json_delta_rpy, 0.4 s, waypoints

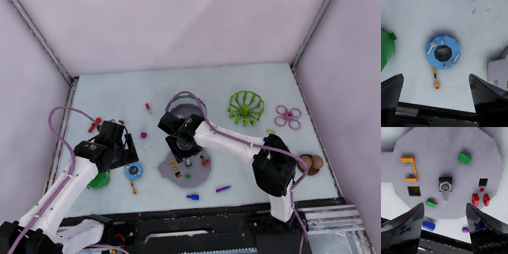R 252 6 94, 23 11 -97, 43 -90 0, 51. L 237 244 123, 43 8 -90, 24 -97 3, 84. Camera -91 5 923, 49 -2 -87, -7 -100 -1

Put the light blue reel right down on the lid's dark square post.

{"right": {"position": {"x": -0.1, "y": 0.1, "z": -3.3}, "rotation": {"roll": -0.4, "pitch": 0.5, "yaw": 0.0}, "grip": 0.62}, "left": {"position": {"x": -1.3, "y": -11.5, "z": -44.0}, "rotation": {"roll": -0.9, "pitch": 7.3, "yaw": 5.4}}}
